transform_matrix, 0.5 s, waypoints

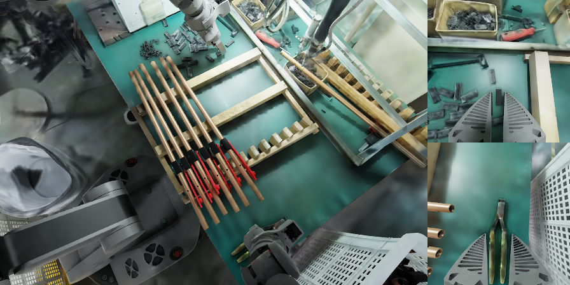R 455 -327 27, 17 2 -98, 12 -99 0, 54. L 691 312 24, 35 -6 -94, 4 -100 8, 26. Camera 353 -215 850, 15 25 -96, 86 -51 0
right matrix: 0.978 0.117 0.172 0.455 0.115 -0.993 0.021 -0.327 0.173 0.000 -0.985 0.027; gripper: 0.054
left matrix: 0.936 0.038 0.349 0.691 0.063 -0.996 -0.059 0.312 0.346 0.078 -0.935 0.024; gripper: 0.026

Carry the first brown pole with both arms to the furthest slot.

right matrix: 0.978 0.117 0.173 0.447 0.116 -0.993 0.019 -0.328 0.174 0.001 -0.985 0.075; gripper: 0.055
left matrix: 0.937 0.035 0.348 0.670 0.060 -0.996 -0.062 0.314 0.344 0.079 -0.936 0.078; gripper: 0.028
